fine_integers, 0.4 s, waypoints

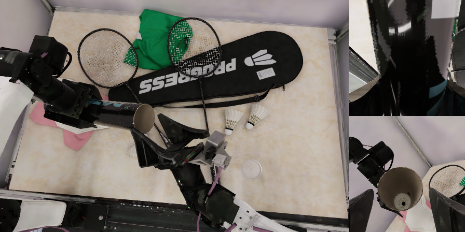R 247 65 303, 79 50 35, 60 -52 -61, 78. L 291 244 178, -3 -13 -99, 98 -18 -1, 62. Camera 149 3 776, 25 3 -97, 10 -99 -1
24711,6459,30262,-13851,1024,-16059,7803,29112,24359,17842,23472,19549,-1644,6177

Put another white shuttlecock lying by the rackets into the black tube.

23886,4346,29540,-15410,1691,-15603,7846,29943,24179,17860,23424,19299,-1453,2039
